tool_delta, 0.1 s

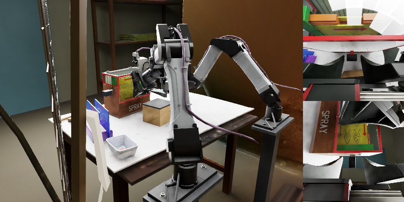R -19 307 1235, -97 3 -26, -4 -100 3, 67. L -60 318 1113, -60 54 58, 70 1 72, 56. Camera 427, 0 31 95, 100 1 0

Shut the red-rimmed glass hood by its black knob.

R490498497500494501501 L500499500500500500501
